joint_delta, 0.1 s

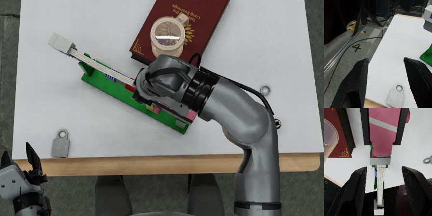R joints -98 -21 76 28 -89 -74 -4, 311 17 193, 15 18 -97, -86 50 -4, 41. L joints -24 104 -107 -44 -42 -57 78, 186 279 208, 88 32 -35, 34 -94 -1, 42. Camera 125 -11 952, 18 -1 -98, -4 -100 0

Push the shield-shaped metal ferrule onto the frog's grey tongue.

R492500497515497504493501 L500500500500500500500501
